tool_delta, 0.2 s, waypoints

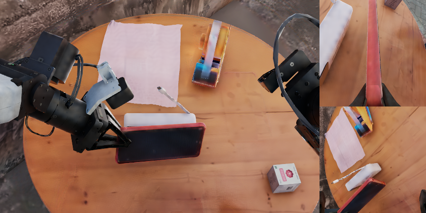R 224 457 338, -21 76 62, 68 57 -47, 98. L -27 593 342, 79 61 -4, 26 -39 -88, 12. Camera 707, 6 82 57, 100 -7 0

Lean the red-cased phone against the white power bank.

R492505505498496497499 L488487498490504511488
